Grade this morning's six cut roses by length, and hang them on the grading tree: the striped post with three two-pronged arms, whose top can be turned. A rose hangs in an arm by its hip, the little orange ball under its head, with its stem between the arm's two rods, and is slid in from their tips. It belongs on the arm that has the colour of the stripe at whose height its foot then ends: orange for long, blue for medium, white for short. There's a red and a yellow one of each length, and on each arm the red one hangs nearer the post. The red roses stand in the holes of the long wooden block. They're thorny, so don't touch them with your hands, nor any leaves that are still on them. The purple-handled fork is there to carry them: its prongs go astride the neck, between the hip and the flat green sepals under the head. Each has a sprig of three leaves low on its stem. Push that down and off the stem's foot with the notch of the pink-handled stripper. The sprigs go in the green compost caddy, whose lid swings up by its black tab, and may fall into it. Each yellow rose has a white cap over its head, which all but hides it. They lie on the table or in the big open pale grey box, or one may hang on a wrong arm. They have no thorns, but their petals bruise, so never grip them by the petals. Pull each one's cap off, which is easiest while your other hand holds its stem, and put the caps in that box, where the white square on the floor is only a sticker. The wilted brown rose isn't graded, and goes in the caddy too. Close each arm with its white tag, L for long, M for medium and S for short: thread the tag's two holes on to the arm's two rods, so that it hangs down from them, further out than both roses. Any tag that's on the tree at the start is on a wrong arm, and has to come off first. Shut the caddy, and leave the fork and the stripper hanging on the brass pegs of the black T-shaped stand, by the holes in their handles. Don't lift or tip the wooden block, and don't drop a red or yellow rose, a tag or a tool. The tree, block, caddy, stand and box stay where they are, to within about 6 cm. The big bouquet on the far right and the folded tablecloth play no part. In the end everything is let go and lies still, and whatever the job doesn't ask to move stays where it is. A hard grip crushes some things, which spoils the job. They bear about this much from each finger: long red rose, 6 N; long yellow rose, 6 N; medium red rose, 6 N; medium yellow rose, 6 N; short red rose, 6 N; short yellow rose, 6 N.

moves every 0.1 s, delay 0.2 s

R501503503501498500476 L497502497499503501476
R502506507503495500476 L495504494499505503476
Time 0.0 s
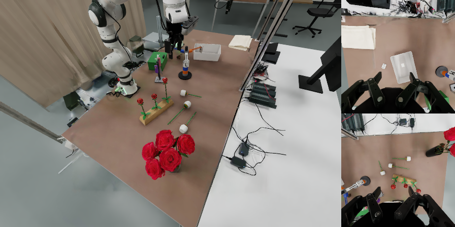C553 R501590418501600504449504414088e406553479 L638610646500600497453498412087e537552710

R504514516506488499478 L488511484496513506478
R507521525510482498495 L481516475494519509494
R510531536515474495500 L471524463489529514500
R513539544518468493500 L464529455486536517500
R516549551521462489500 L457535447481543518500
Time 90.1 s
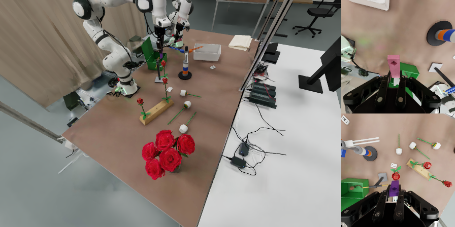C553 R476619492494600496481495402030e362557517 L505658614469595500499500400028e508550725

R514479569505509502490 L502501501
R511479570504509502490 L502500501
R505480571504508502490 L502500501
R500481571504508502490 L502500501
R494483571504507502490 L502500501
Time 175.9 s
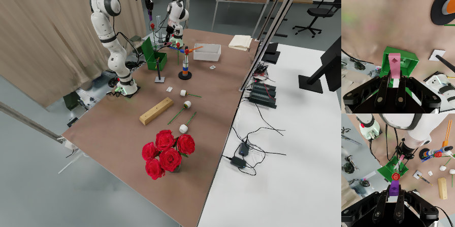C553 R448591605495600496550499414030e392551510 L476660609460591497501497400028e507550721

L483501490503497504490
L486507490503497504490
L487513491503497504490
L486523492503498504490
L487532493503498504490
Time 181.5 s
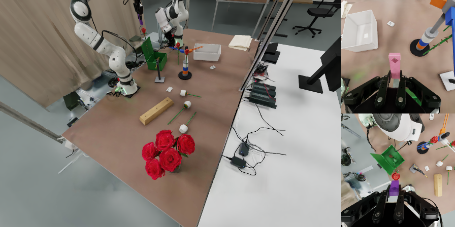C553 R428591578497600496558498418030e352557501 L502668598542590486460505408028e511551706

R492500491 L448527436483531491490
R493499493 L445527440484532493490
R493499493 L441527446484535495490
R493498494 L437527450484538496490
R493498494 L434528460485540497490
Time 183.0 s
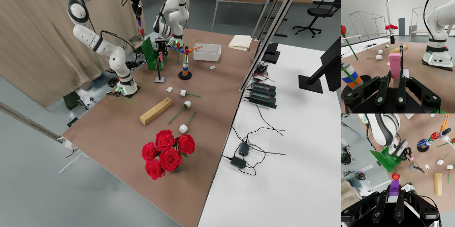C553 R426592574496600496558499419030e349558499 L467676561496537407400505506028e520561677

R499500498 L481522489507505506490
R499500498 L481523493507505505490
R499500498 L480522497507505505490
L480521501506505504490
L480520503506505504490
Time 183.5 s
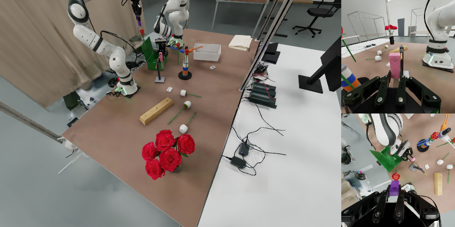C553 R425592574496600496558499419030e349558499 L468676557495537407400504507028e522563675

L480519504506505504490
L480519504506505504490
L481519504506505504490
L481519504506505504490
L481519504506505504490
L482519504506505504490
L482519504506505504490
L485518502505504504490
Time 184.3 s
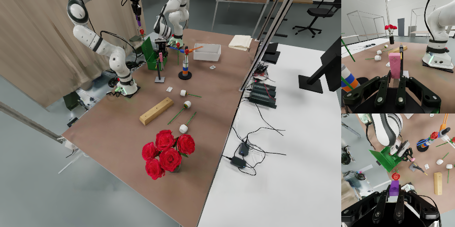C553 R425592574496600496558499419030e348559499 L467676557494537407400503507028e522563674

L487517502505504503490
L488516502505503503490
L488515503505503503490
L488514503504503503490
L488514503504503503490
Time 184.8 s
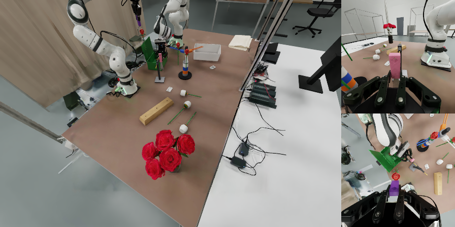C553 R425592574496600496558499419030e348559499 L465677557493538408400502509028e523564673

L488514503504503503490
L488514503504503503490
L488514503504503503490
L490513502504503502490
L494510501503502502490
L498506500
L499502500
hold
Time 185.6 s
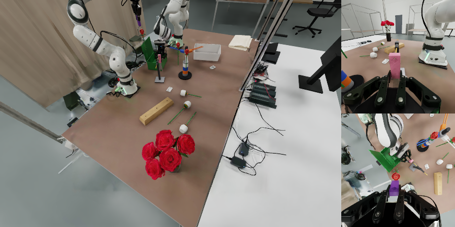C553 R425592574496600496558499419030e348559499 L463681558490541409401500511028e524566671

L498499501
L498499502
L498499502
hold
hold
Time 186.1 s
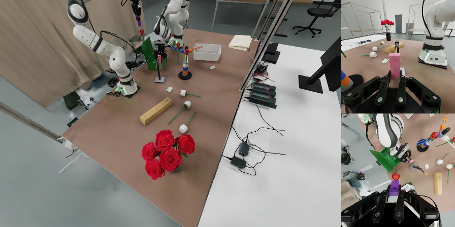C553 R425592574496600496558499419030e348559499 L463681558490541410401500511028e524566670

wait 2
L500499499
L500499498
L500499496
L500500494
L500501493
L499502492
L499503491
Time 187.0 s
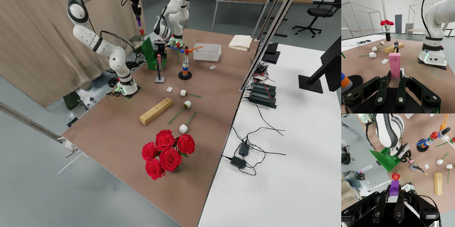C553 R425592574496600496558499419030e348559499 L462680557489541410401499512028e524566670

L499504490
L500505490e506509490
L500505490e506509490
L500505490
L499504490
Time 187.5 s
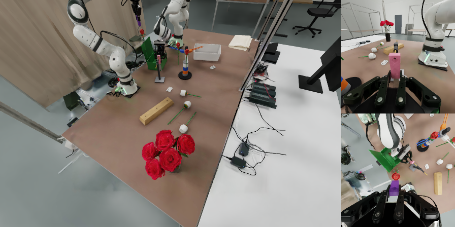C553 R425592574496600496558499419030e348559499 L462680554489541409401499512028e525567669

L497502489
L497501489
L497502490
L497502491
L498501494
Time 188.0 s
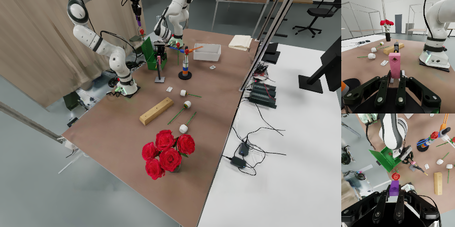C553 R425592574496600496558499419030e348559499 L462681551489541410401499512028e526570666

L498501496
L499501498
L499501498
L499501499
L499501499
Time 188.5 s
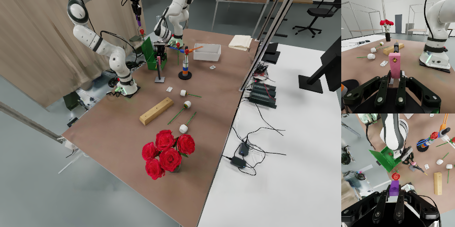C553 R425592574496600496558499419030e348559499 L461681549489541410401499512028e527571665

L499501499
L499501499
L499501499
L499501499
L499501499
L499501499
L499501499
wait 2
L499502501
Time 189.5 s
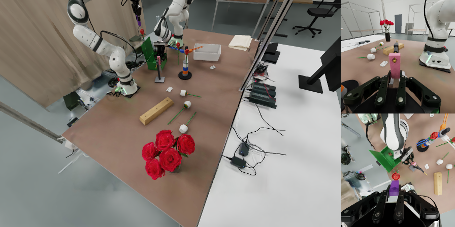C553 R425592574496600496558499419030e348559499 L461681549489541410401500512028e527571665

L499502501
L499502501
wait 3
L501500499
L501500497
L502500495
L502501494
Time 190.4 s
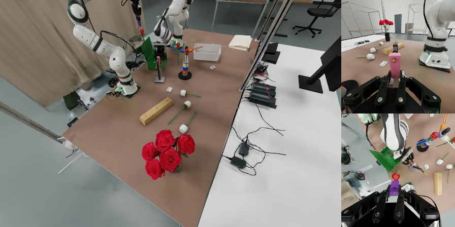C553 R425592574496600496558499419030e348559499 L461681549489542410401500512028e527571664

L501502494
L500503495
L500503497
L500502498
hold
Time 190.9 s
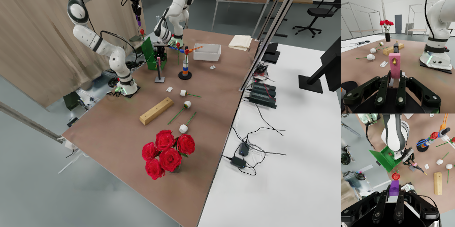C553 R425592574496600496558499419030e348559499 L461681547489541410401500512028e527572664

hold
L501500500500500500518
L501500500500500500518
L501500500500500500518
L500500500500500500511
